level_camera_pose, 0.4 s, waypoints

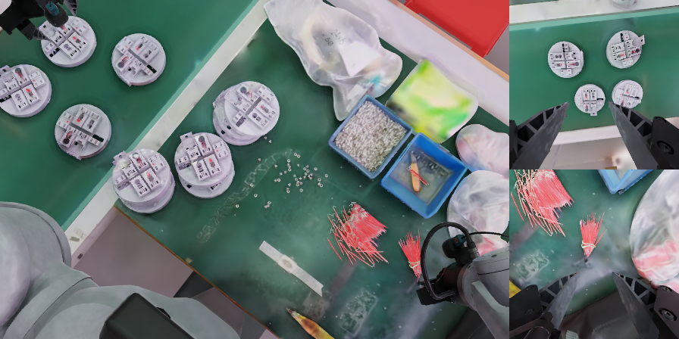R 324 906 -23, 0 100 0, 95 0 31, 48. L -338 813 415, 1 100 0, -70 1 -72, 59. Camera 965, 0 98 19, 100 0 0
R581726244500600500595500531048 L415703354501600500430501428059

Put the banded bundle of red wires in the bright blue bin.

R576729253500600501597500525049 L415703354501600500431501428060
